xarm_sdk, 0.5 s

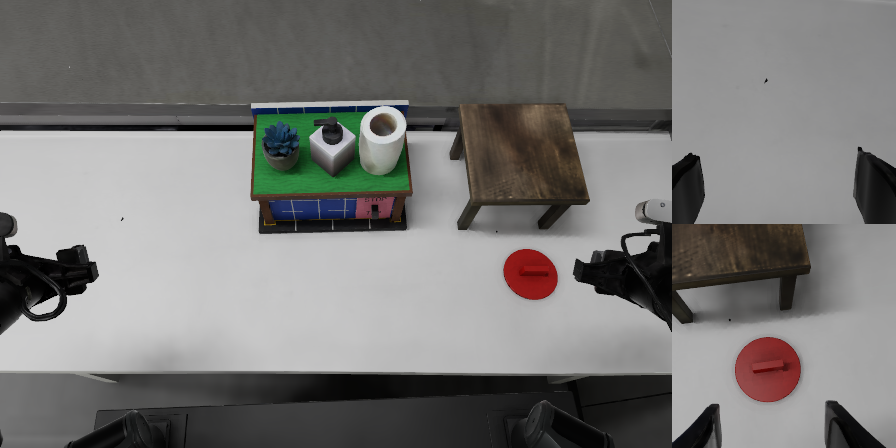R 202 -358 283, 59 -10 -80, -17 -99 0, 45. L 220 364 290, 65 13 -75, 13 -99 -6, 71. Camera 3 5 849, 42 -1 -91, -2 -100 0
right.set_servo_cartesian([202.5, -357.8, 282.7, 179.8, -37.0, -9.4])
right.set_gripper_position(394)
left.set_servo_cartesian([220.3, 363.5, 289.8, -175.6, -41.1, 4.3])
left.set_gripper_position(630)

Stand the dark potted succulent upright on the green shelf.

right.set_servo_cartesian([202.4, -357.8, 282.6, 179.7, -36.9, -9.4])
right.set_gripper_position(396)
left.set_servo_cartesian([211.6, 358.7, 278.8, -179.9, -35.7, 6.6])
left.set_gripper_position(636)
